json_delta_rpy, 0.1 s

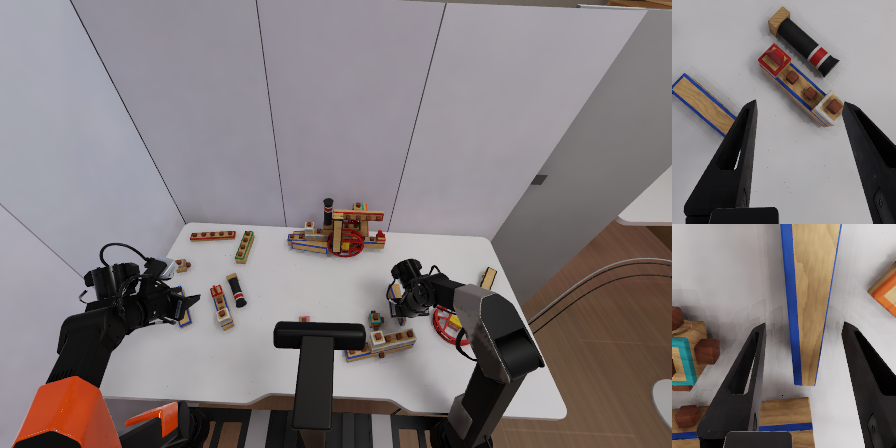R 296 -228 26, 25 4 -97, 11 -99 -1, 46. L 243 338 185, 69 -20 -70, -27 -96 0, 52. Camera -100 -13 808, 70 -1 -72, 3 -100 4

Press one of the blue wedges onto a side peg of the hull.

{"right": {"position": {"x": 0.1, "y": 0.2, "z": -2.0}, "grip": 0.47}, "left": {"grip": 0.56}}
